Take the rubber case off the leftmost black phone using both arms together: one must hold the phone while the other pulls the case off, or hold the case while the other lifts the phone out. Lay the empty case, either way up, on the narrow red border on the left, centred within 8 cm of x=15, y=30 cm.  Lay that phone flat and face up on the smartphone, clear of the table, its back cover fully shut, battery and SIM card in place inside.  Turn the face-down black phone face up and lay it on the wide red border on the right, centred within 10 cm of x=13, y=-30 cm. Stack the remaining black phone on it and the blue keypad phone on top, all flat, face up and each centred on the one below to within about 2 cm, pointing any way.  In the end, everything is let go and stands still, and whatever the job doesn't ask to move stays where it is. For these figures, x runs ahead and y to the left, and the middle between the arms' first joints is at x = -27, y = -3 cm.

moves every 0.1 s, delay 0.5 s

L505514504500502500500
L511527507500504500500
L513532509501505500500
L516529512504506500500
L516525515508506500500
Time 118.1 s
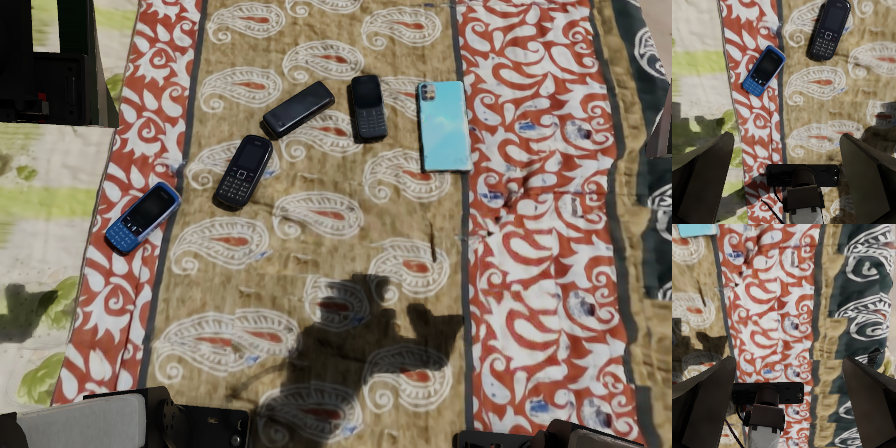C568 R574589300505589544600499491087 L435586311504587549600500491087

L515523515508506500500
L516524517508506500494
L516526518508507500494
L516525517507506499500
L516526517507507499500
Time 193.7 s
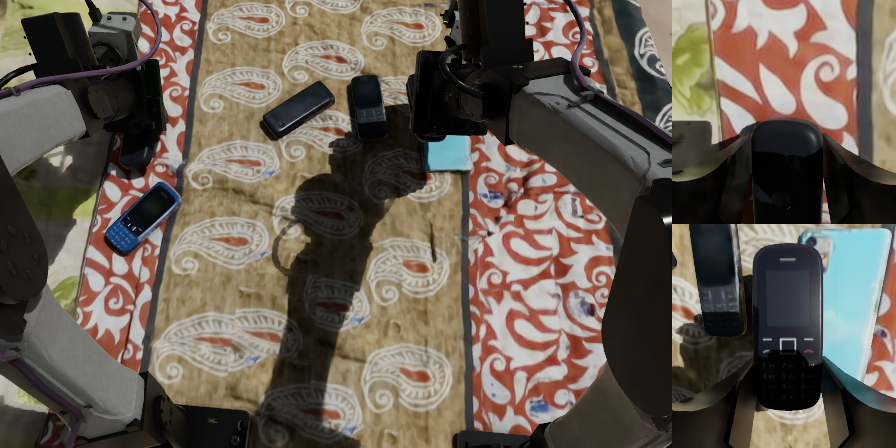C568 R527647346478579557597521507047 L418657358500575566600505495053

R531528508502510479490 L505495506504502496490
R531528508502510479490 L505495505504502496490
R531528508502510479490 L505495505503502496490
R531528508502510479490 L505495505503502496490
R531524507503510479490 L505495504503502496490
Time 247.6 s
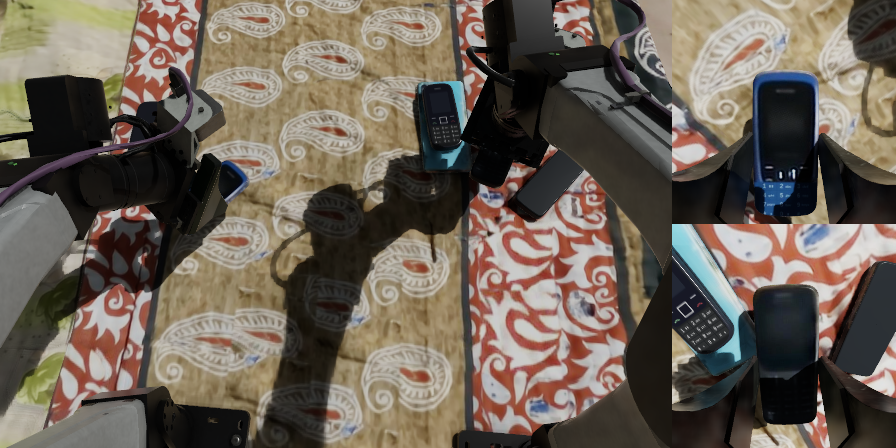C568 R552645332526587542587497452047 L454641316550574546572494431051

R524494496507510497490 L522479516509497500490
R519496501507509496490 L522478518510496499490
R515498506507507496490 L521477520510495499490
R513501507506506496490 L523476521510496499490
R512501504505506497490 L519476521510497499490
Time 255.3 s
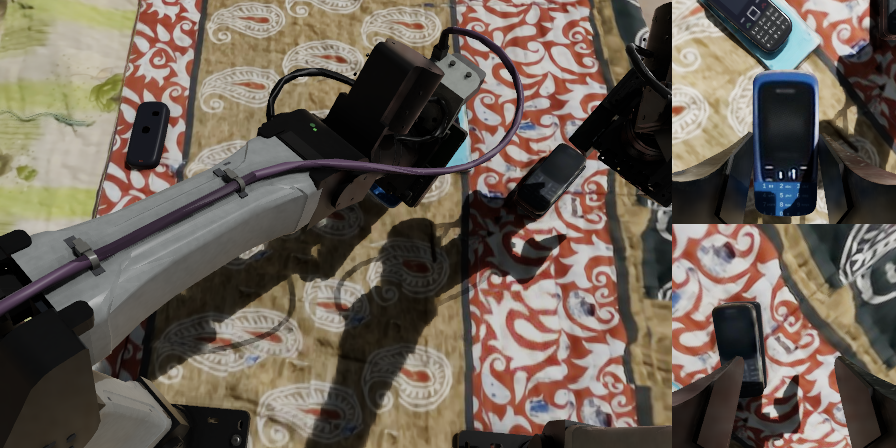C568 R585637319541584535569496428074 L520634322550571549570499429051

R518477494502491502500 L525510500498498504490
R516477495503490503500 L524512498497498505490
R517477494502489503500 L525512500497497505490
R523476491502489503500 L533511502498497505490
R518479494502490502500 L522513499498498505490
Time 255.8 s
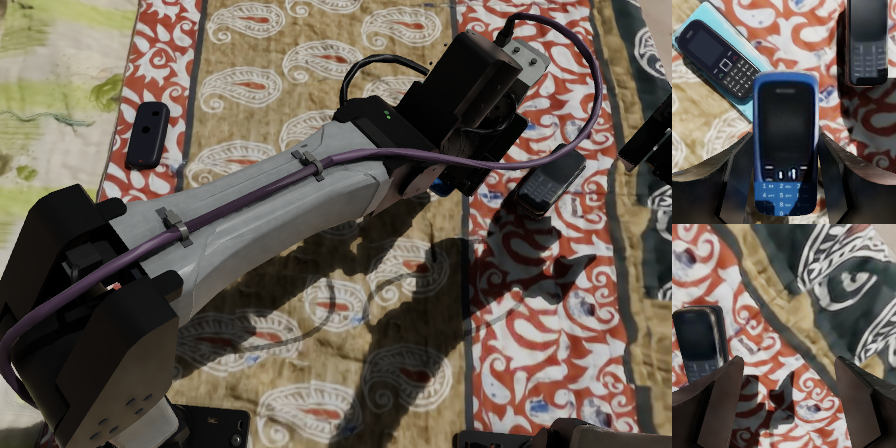C568 R596633312538586533571496430074 L537632325552569551570499429051

R517481494502489503500 L521516497497498506490
R518483492501488504500 L522517499497497507490
R524482491501488504500 L529516502498497506490
R516488496501490504500 L527524500498498506490
R502497504500490504500 L520531498497498507490
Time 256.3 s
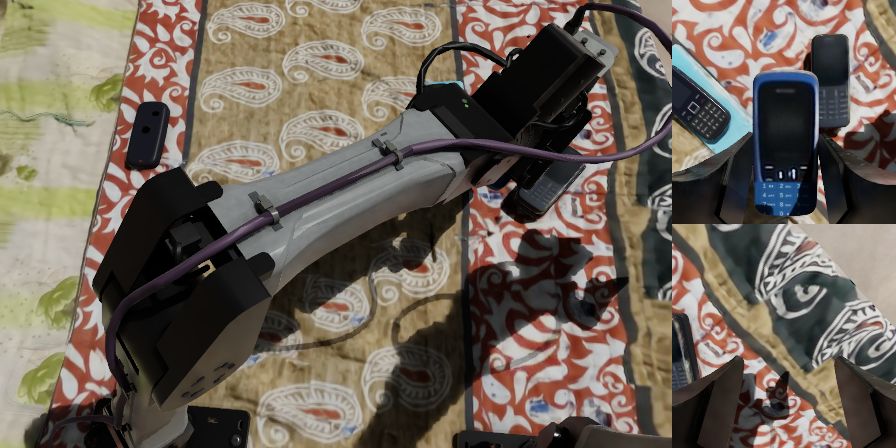C568 R609627306537587534572496431074 L553632326554568551570498429051

R493502508500491505500 L510531499497498507490
R492501511501492504500 L502532501497497507490
R493500511502492504500 L498530501498498507490
R494499512502493503500 L498527502499498505490
R495499512502493503500 L498526502499498505490
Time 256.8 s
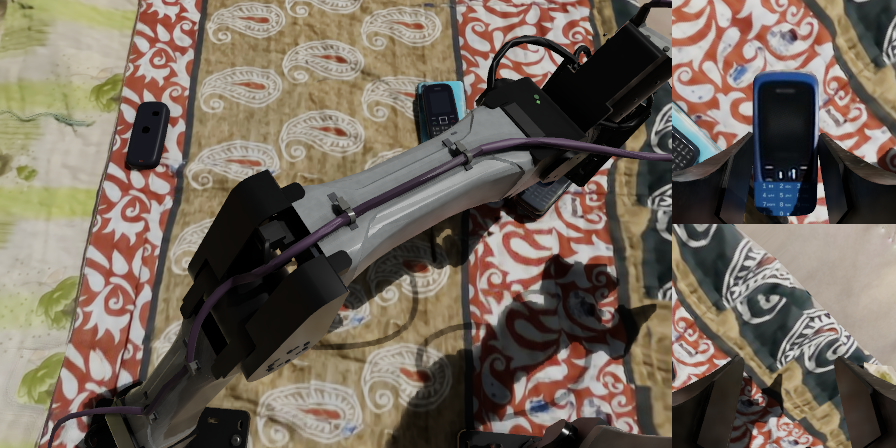C568 R620621299536587535574497433074 L568633327554567551570498428051

R495499511502494503500 L498523501500498504490
R495499511502494503500 L499522502500498504490
R495499512502494503500 L500521502500499503490
R495499512502494503500 L501522502
R495499512502494503500 L501522503
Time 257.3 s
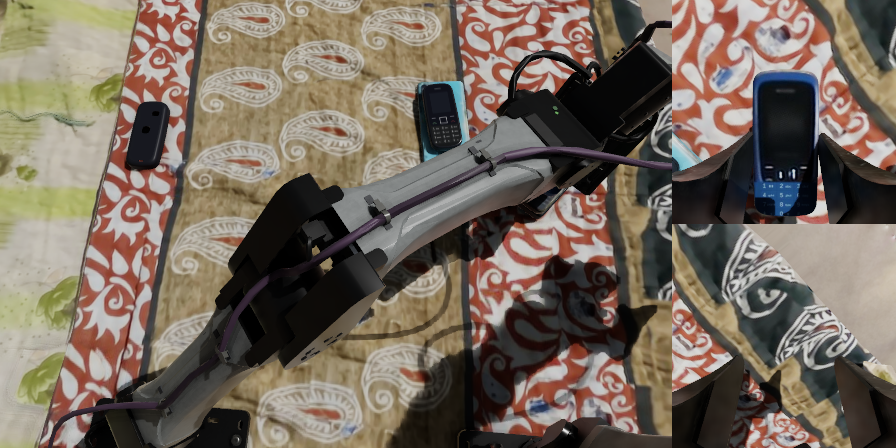C568 R619621299534588535576497435074 L571640327552570550570498429051

R495499512502494503500 L501519502
R495499512502494503500 L500517502
R496499510502495502500 L499516501
R496499507501496501500 L499516501
R497499504 L498516501
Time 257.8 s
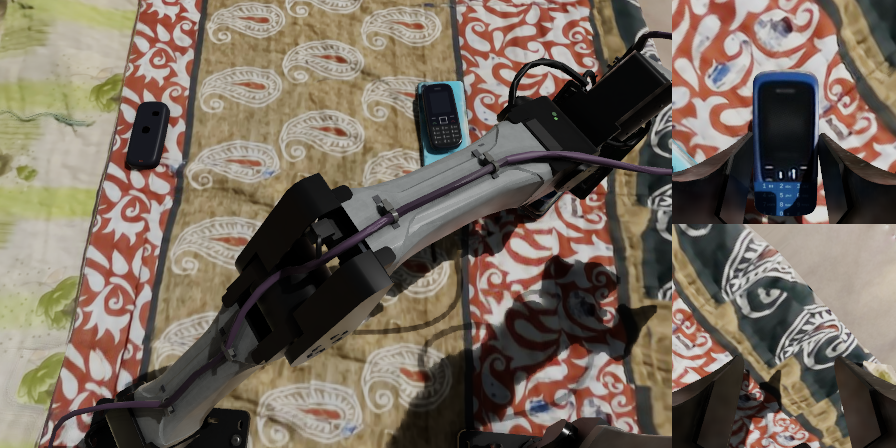C568 R619621299533588535576497435074 L571644327550571549571499429051

R498499503 L498517500500499503490
R498499503 L498516500500499503490
R498499503 L498517501500499503490
R498499503 L498517500500499503490
R499499502 L498516500500499503490
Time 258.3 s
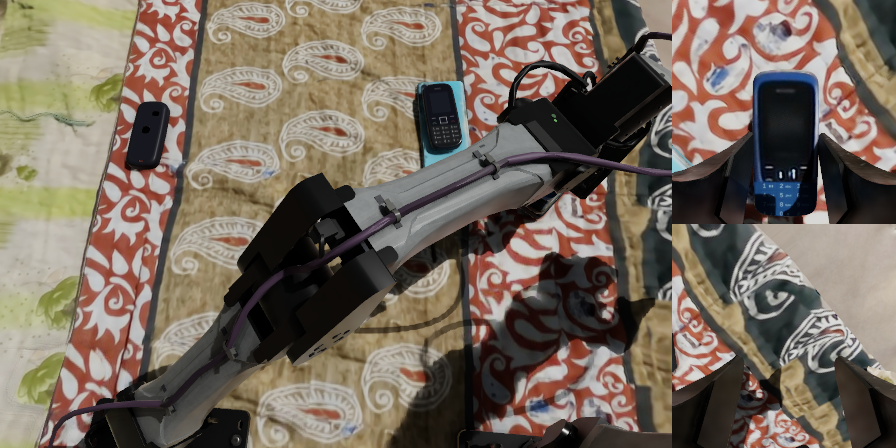C568 R619621301530588537578499438074 L571644328551570550571499429051

R499499502 L498516500500499503490
R499500502 L498517500500499503490
L498517500500499503490
R499500502 L498517500500499503490
L497517500500499503490
L497517500500499503490
L497516500500499503490
L497516499499499503490
L496516499499499503490
L496516499499499503490
L496515499499499503490
L496515499499499503490
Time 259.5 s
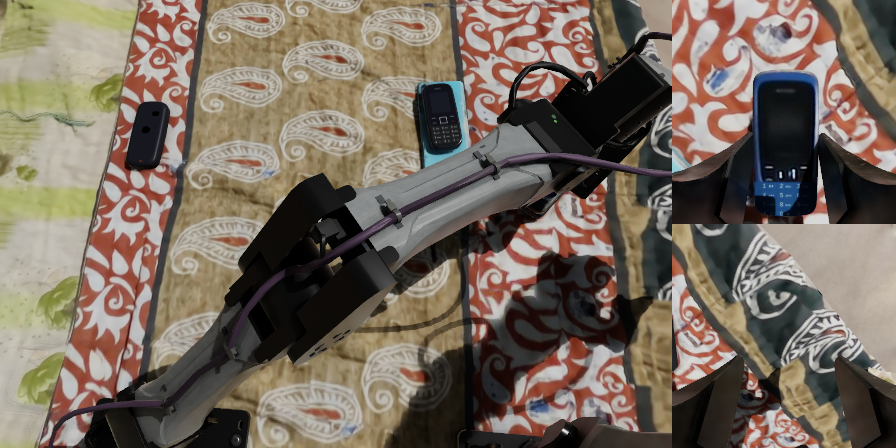C568 R618621301530588538579500438074 L572644328551570550571499429051

L496523499499499503490
L496531499499499503490
L496531499499499504490
L496526499499499504490
L497518499500499503528
L497513499500499502528
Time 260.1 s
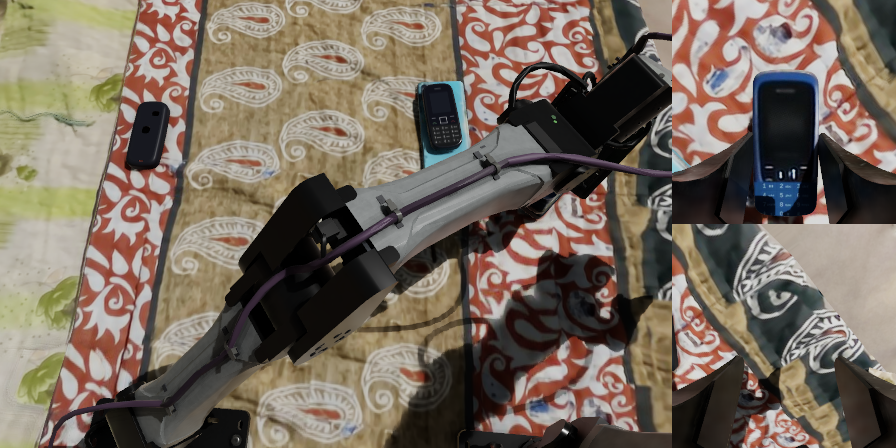C568 R618621301530588538579500439074 L572645328551570550571499429051

L497512499500499502525
L495513498499499503500
L494515498499499504500
L493515497499499504500
L493515497499500504500
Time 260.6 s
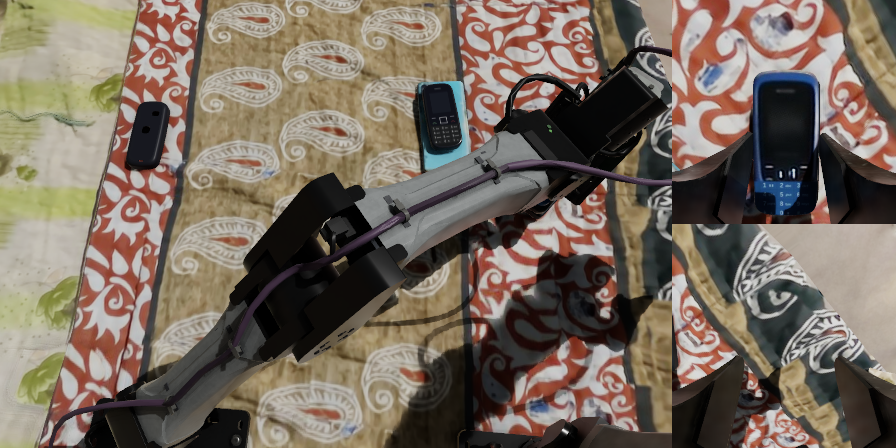C568 R618621301530588538579500439074 L572649328550570550571499430065

L493504497499500504500
L493492497499500504500
L491477498498499502500
L489464498497499501500
L487465498497499500500
L477470500493497495500
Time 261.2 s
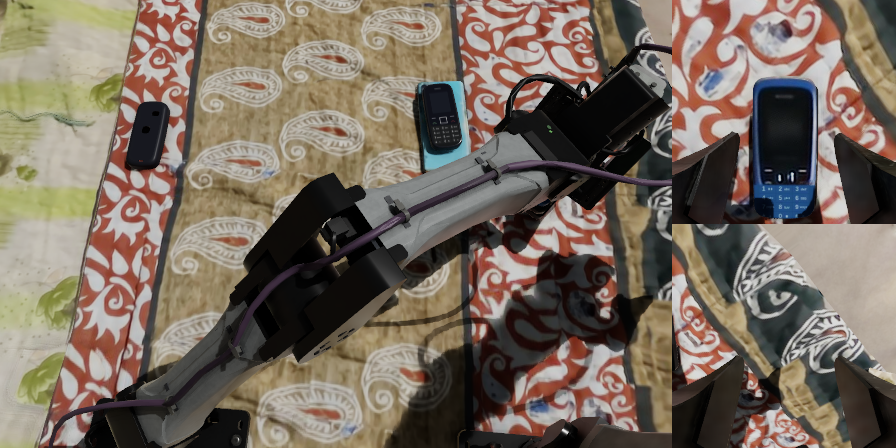C568 R618621301530588538579500439074 L573649329551569551571499430078

L468473501490496489500
L460476505487494483495
L462475512488493477495
R488502509500497500493 L472475512490494476494
R476504517500494500493 L481476508491496476500
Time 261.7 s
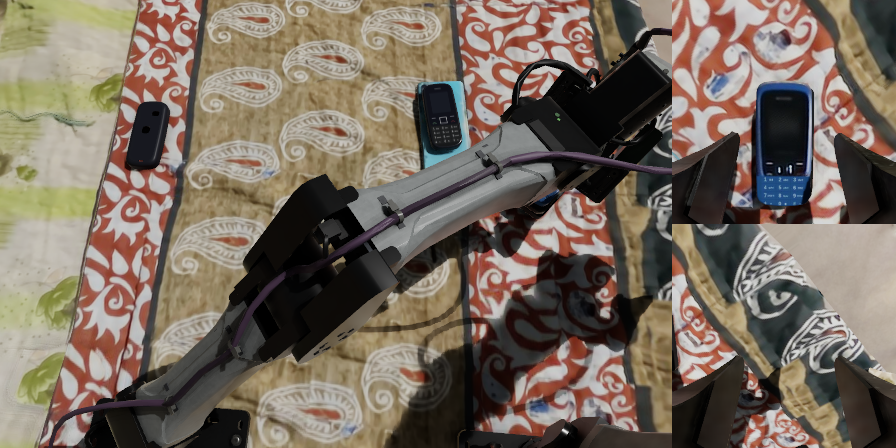C568 R618621301530588538579500439074 L573643329551569551571498430078

R466506524499492501495 L487477504492497477500
R477506515499496500500 L493479500495499483500
R479508513499498500492 L491479500495499484500
R477511514499498500492 L487478502495499483500
R469513519498496501495 L480480502493498482500
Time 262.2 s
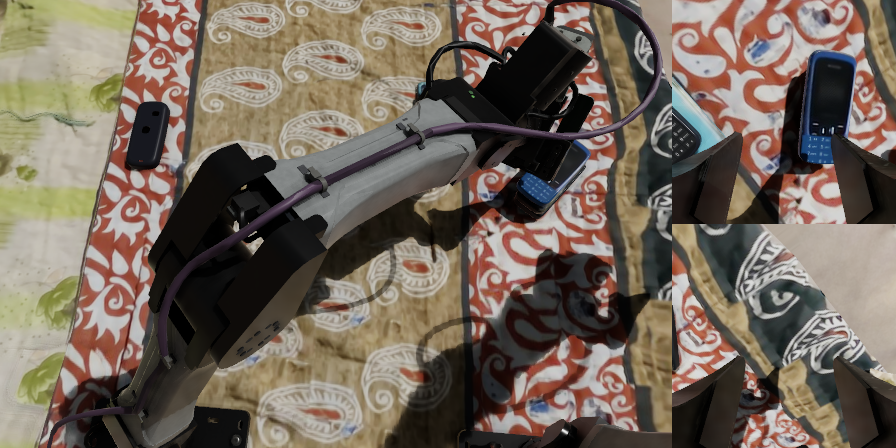C568 R616621303529588538581500441070 L556640332557568546577476440072

R478513513 L484479504495498485500
R480515511497499500491 L485478504495498484494
R480514513498499499491 L485478501495499483494
R472513519498497499495 L481480499494499482500
R480512514 L484481501496499486500
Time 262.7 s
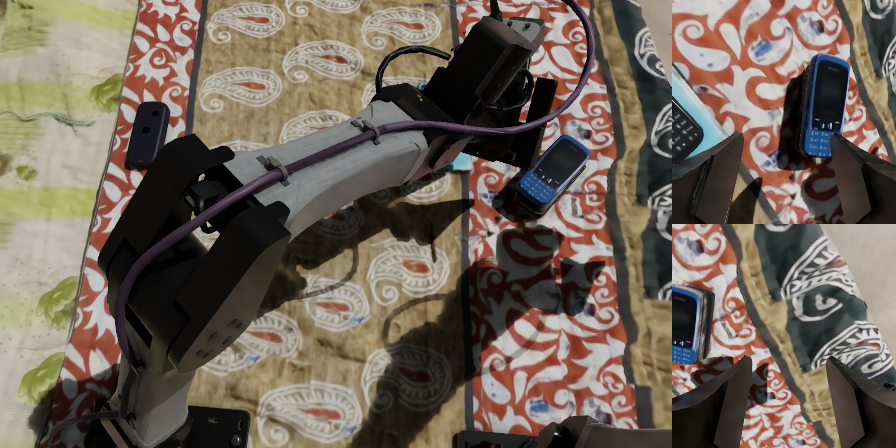C568 R603621313522588543588501453060 L552639333567560544573458447071

R482511514498500498492 L484479502496499485500
R482508517499500498492 L484478501495499484500
R475508523500497497495 L480480500494498482500
R483504519 L483481501496499486500
R485503519501500498492 L484480500496499485495
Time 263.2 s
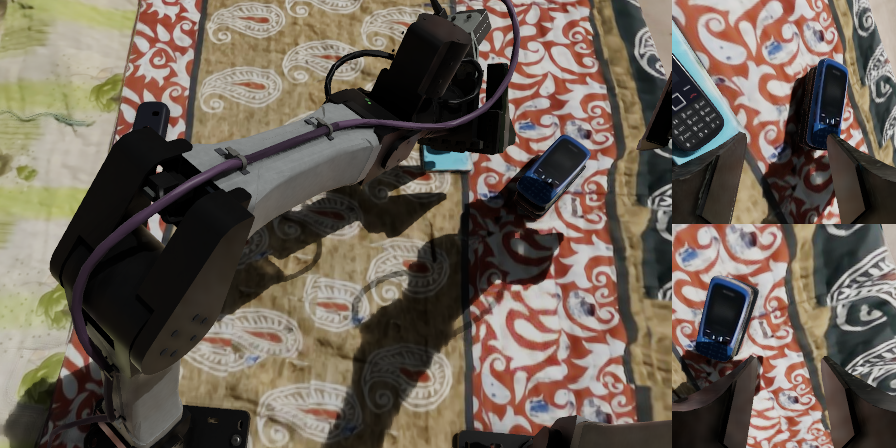C568 R590625321515589543593502464052 L544638335573553543569443455066

R484502521501500498492 L484478499495499484495
R476504526501497498495 L479480499494499482500
R481505518 L483480500496499486500
R482506518500499498491 L483480500496499485500
R482505520500499497491 L483479499496499484500
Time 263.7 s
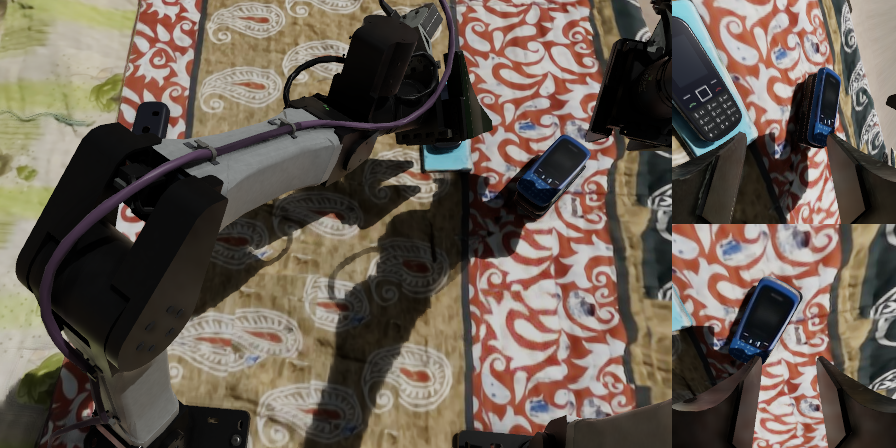C568 R578629327510590542596502473043 L538637338577545544562430464065

R475505526500497497495 L479480498495499483500
R481505517 L482481499496499486500
R482506515499499498492 L482480499497499486494
R482506516499499498492 L482480498496500485494
R475508522498497498495 L478482498495499483500
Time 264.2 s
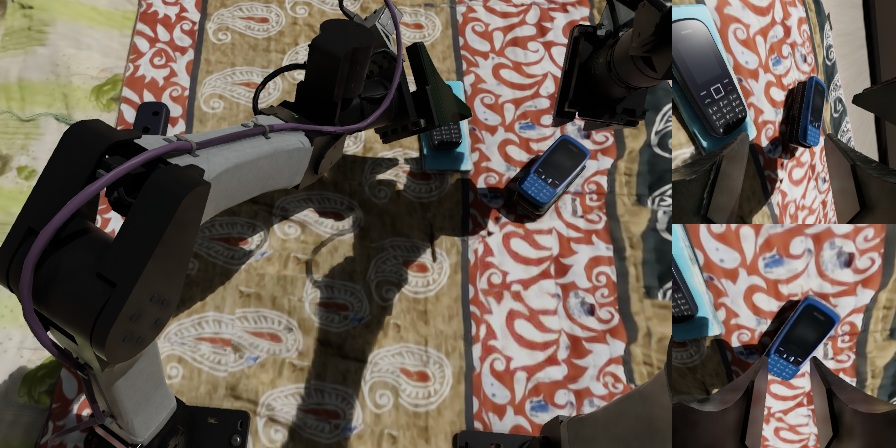C568 R568630335506590542598502482031 L532635340581536545551419473062

R481508513497498498500 L481484499496499487500
R482510511496498498492 L482485498496499487500
R481510510495498498492 L482487497495500486500
R475510516496496498495 L477490498493499484500
R481510508496498498500 L480494498494499488500
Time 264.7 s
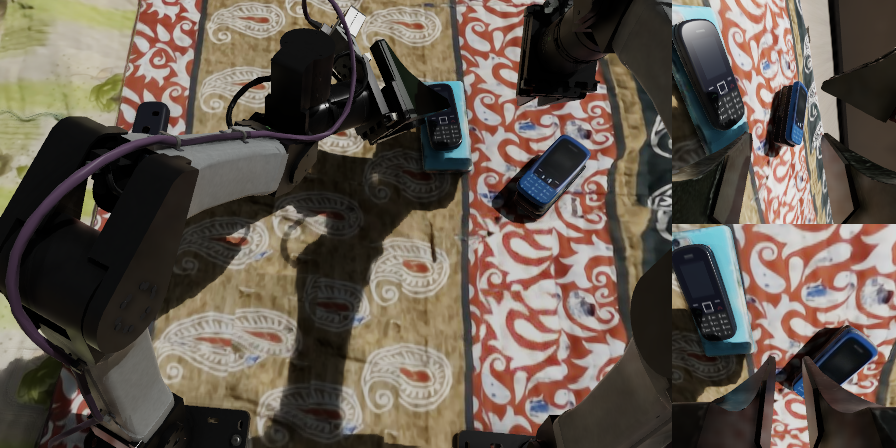C568 R556632345502590544600502492021 L525633342584526547539410482056

R481513506495497498494 L480497498493499488495
R481513509494497498494 L480501498492500487495
R478514515495496498500 L477504498490499486500
R485514506494497498500 L481507498492499490500
R492519499494499498500 L485509496493500491500
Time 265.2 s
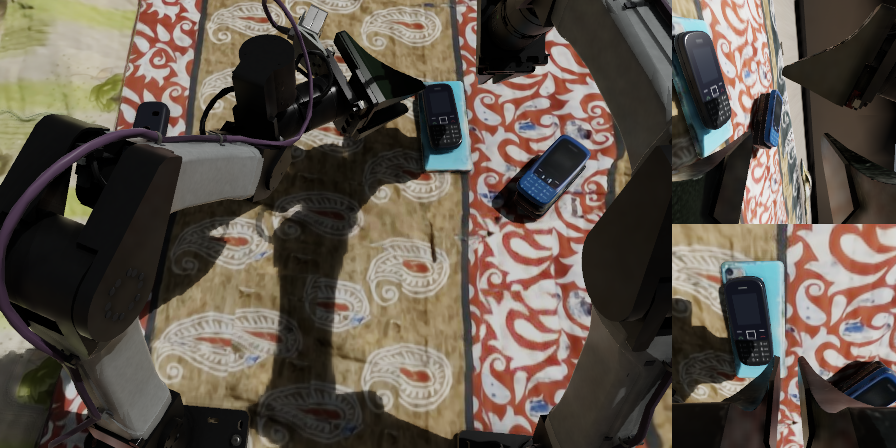C568 R544634355498589545600502502014 L517628344585515551524404488056

R499521498494500498500 L489510495495501492500
R501522501495500498500 L488514495495501493500
R500522503496500498500 L487516496494500495500
R500518501497500498500 L489513495495501496500
R500514501 L492513494497501497500
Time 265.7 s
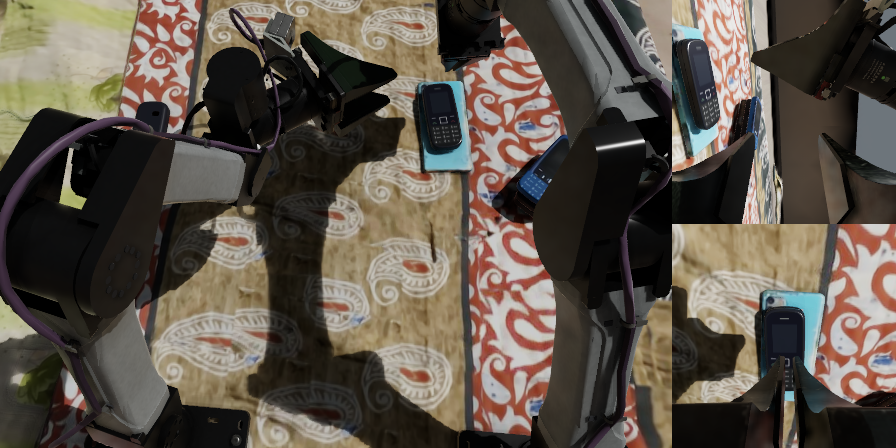C568 R533637362495590544600502509006 L511626346584505554509400496052

R501511502 L494516494497501499500
R502512503 L495519494497501500500
R502515504 L495520494497501501500
R503516505 L495520494497501501500
R503515504 L495519494497501501500
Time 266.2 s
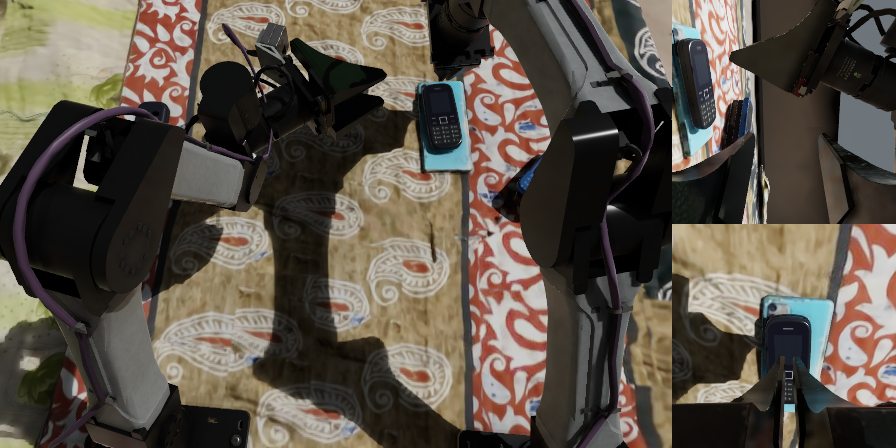C568 R532643363495591541600501509006 L508627347584500555501400499052

R503512503 L495516494497501501500
R503510502 L495513493497501501500
R503509501 L495512493497501501500
R503509501 L495512494497501501500
R503509501 L495512494497501501500
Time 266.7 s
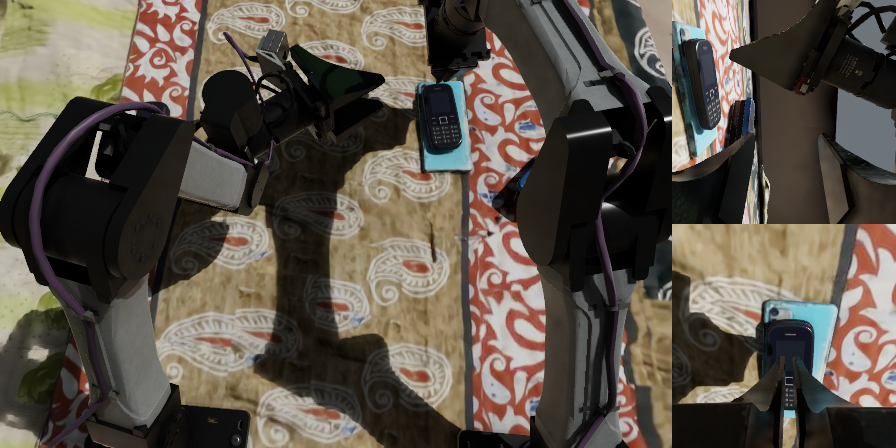C568 R532645364495591541600501510006 L508630347584499555500400499052

R503509501 L495512494497501501500
R503509501 L495512494496501501500
R503509500 L495513494496501501500
R503509500 L495513494496501501500
R503509500 L495513494496501501500
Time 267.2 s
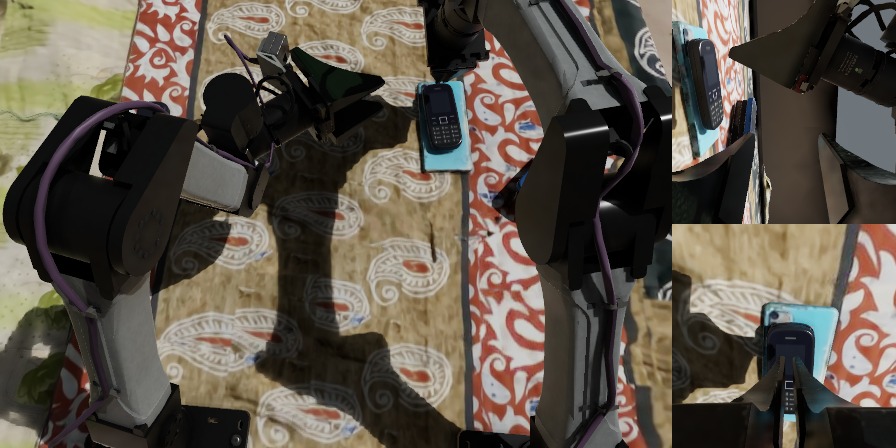C568 R532646364495591541600501510006 L508631347584499555500400499052

R503509500 L495513494496501501500
R503509500 L495513494496501501500
R503509500 L495513494496501501500
R502509498 L495513494497501501500
R502507498 L496511495497501501500
R503505498 L497507497
R502504498 L498503498
R502504498 L498503498
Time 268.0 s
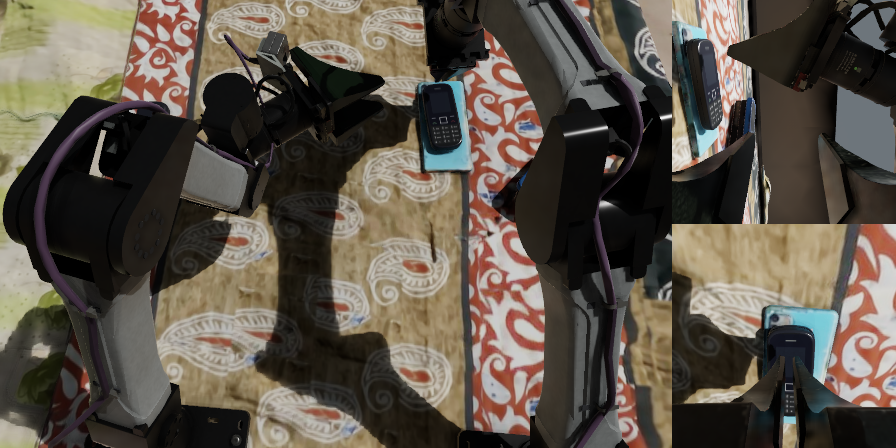C568 R532646365495591541600501510006 L508631347584499555499400499052

R503504498 L498503498
R502504498 L498503498
R503504498 L498503499
R503504498 L499502499
R502504498
R502504498
R503504498
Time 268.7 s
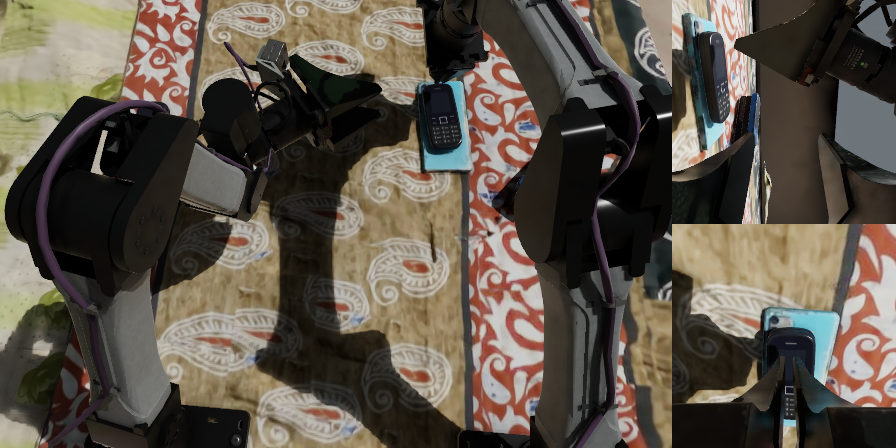C568 R532647365495591541600501510006 L507633346584501554500400501052

R503508498
R502511498
R502514497
R503514497
R502513498
R502509500
R502508500
R502509500
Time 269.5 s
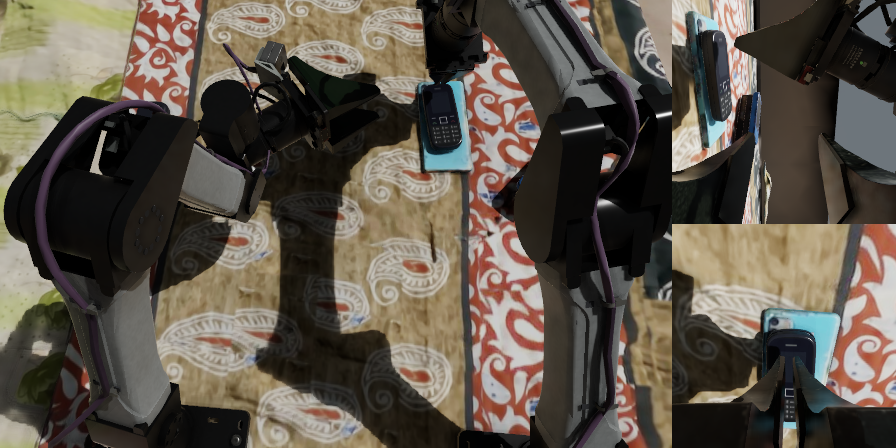C568 R532648365495591541600501510006 L507634345584501554500400502052

R502510498
R502509498
R502507498
R503506497
R503506497
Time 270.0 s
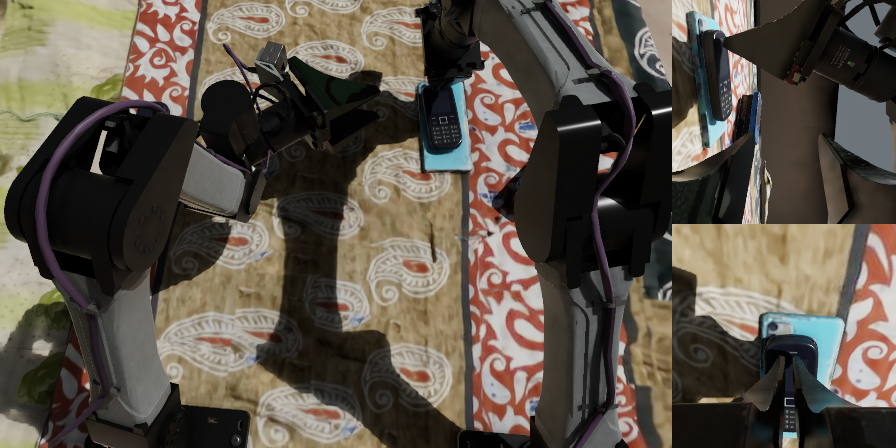C568 R532651365495591541600501510006 L507634345584501554500400502052

R503507496
R503506497
R503506496
R503506496
R503506496
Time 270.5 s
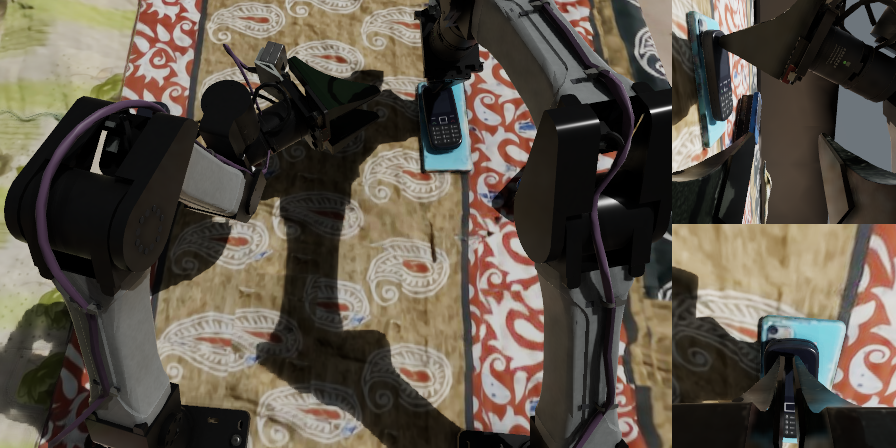C568 R532652365495591541600501510006 L507634345584501554500400502052

R503506496
R503506496
R503506496
R503506496
R503506496
R503506496
R503506496
R503506496
R503506496
R503501496
R503496496
R502489495
R503482493497501499500
R503482488496501499520
R503483484495501499520
R504488479494501499532
R504488475494501499520
R504488474494501499528
R504486473494501499517
R503489477495501499515
R503488481497501499506
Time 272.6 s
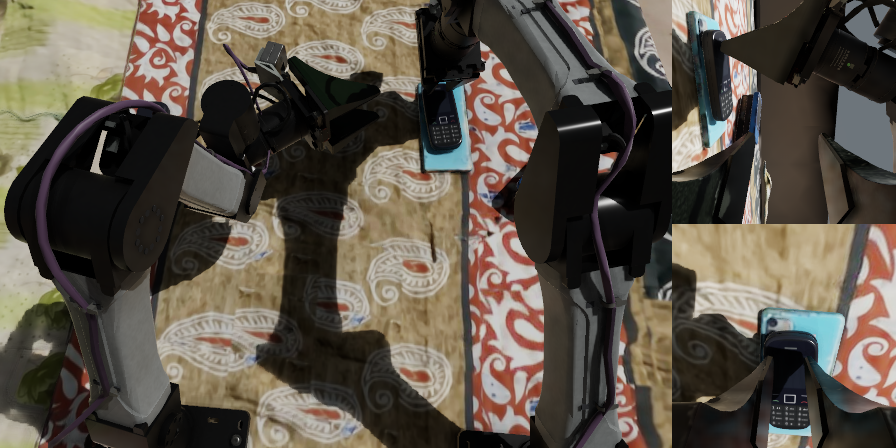C568 R532651364495592539600501510029 L507634345584501554500400502052

R502482488
R501479492
R501482494
R501485495
R501486496
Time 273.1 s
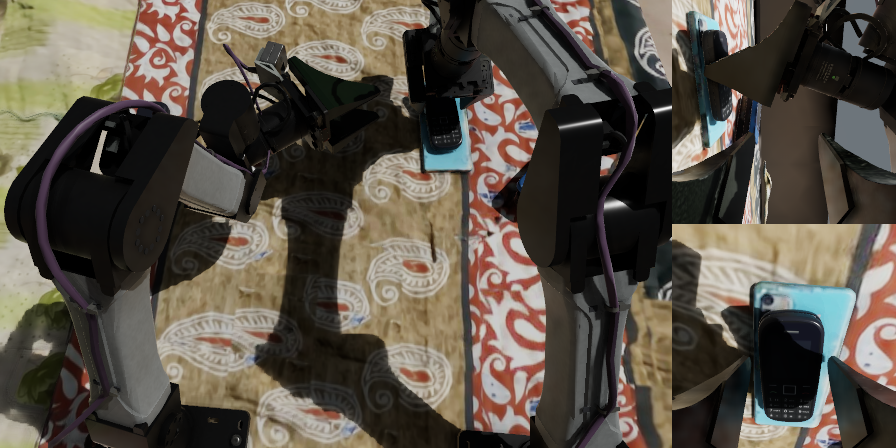C568 R533656357497595532600500510064 L507634345584501554500400502052

R501488496
R501490496
R501490496
R501490496
R501490496
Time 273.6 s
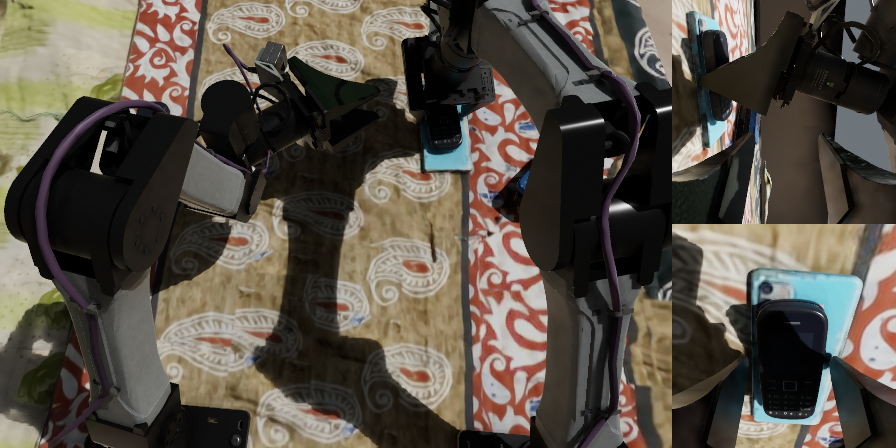C568 R533656355497595531599500510066 L507634345584501554500400502052

R501490496
R501490496
R501490496
R501491497
R501491499
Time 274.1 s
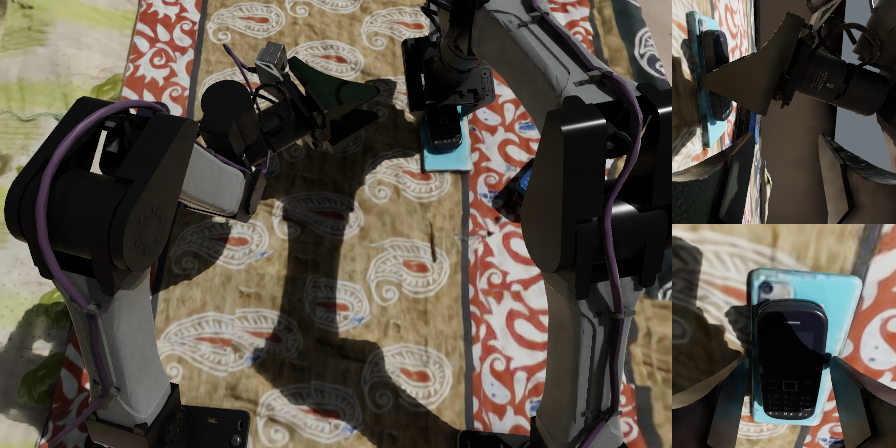C568 R533656355497595532599500510066 L507634345584501554500400502052

R500491499
R500491499
R500490500
R500491500
R500491500
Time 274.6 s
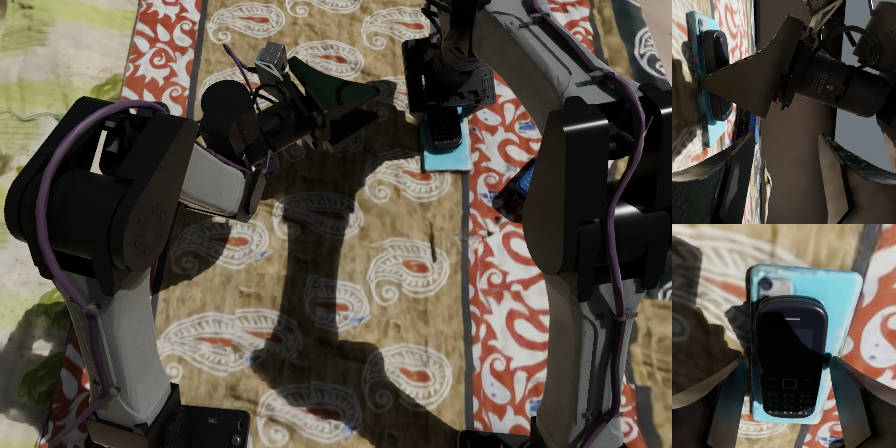C568 R533656355497595531599500510066 L507634345584501554500400502052

R500490500
R500490500
R500491500
R500490500
R501490500
R500490500
R500491499
R500491498
R500491498
R500491499
R500491500
R500491501
R500491501
R500493501
R500494502
R500494501
R500494501
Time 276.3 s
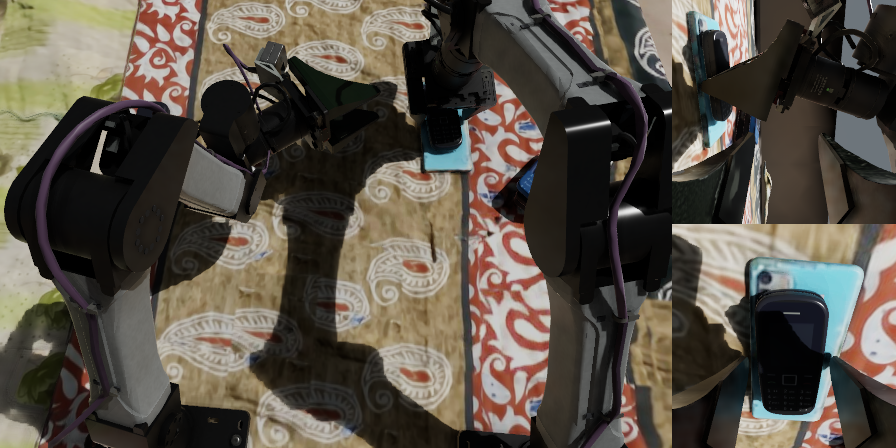C568 R533656354497595531600500510066 L507634345584501554500400502052

R500494501
R500494501
R500495501
R500496501
R500497501
R500497501
R501497501
R501498501
R501498501
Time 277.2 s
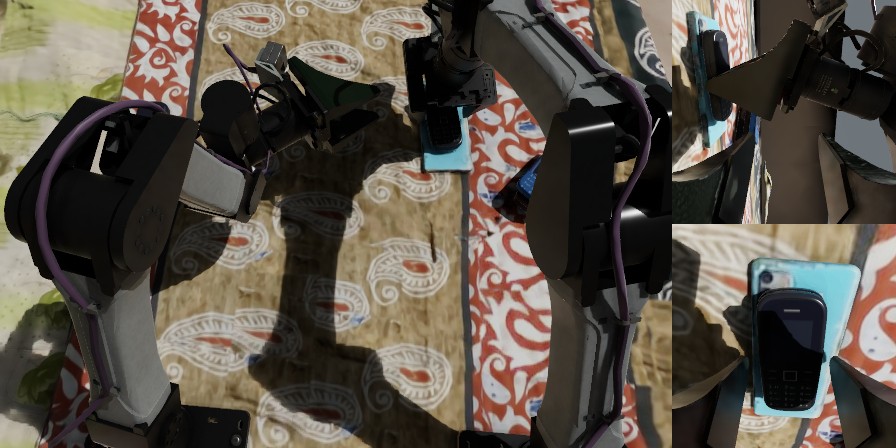C568 R533655354497595532600500509066 L507634345584501554500400502052

R501498501
R501498501
R501498501
R501498501
R501498501
R500497501500500500485
R500496501500500500485
R500496502500500500491
R500496503
R500496504
R499496505
R499496505
R499496505
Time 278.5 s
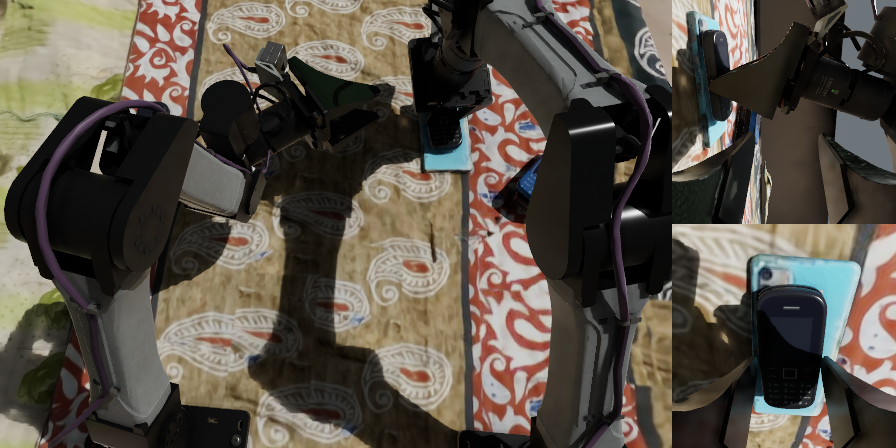C568 R533655353497595531600500509052 L507634345584501554500400502052

R500497505
R500497505
R499497505
R499497505
R500497505
R500497505
R499497505
R499497505
R500497505
R500497505
R499497505
R500497505
R499497505
R499497505
R499496505
R499496505
R499496505
R499497505
R499497505
R499498504
R499499503
R499499503
R499499503
R499499503
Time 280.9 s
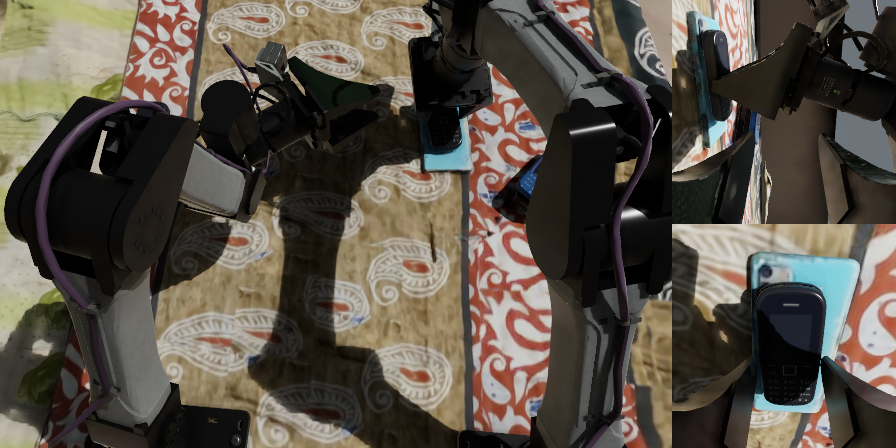C568 R533654353497595531600500509051 L507634345584501554500400502052

R499499503
R499499503
R499500503
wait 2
R500503500
R500503500
R500503500
R500503500
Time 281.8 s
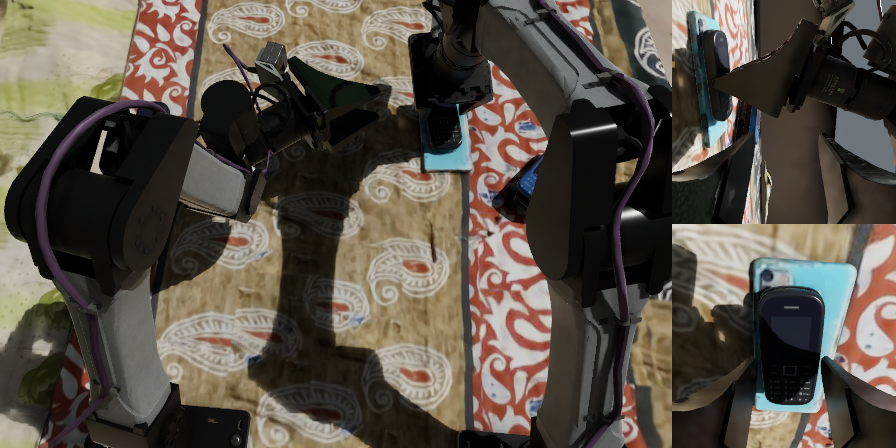C568 R533653354497595532600500509051 L507634345584501554500400502052

R500503500
R500503500
R500503500
R500502500
R500502500
hold
R500501499
R501501499500500500494
R501501499500500500494
R500501499500500500488
R500501498499500500488
R500502498499500500488
R500502498499500500488
R499502499499500501488
R499502499499500501488
R499502499499500501488
